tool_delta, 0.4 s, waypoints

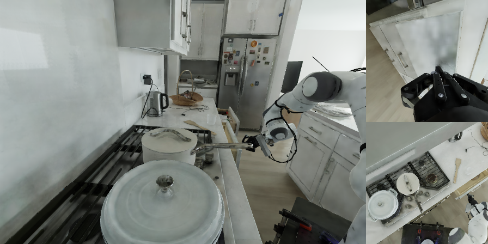R 413 541 995, -73 57 38, -50 -82 27, 0. Camera 426, 1 35 94, 100 -3 0

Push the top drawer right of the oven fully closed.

R528537568495509493501
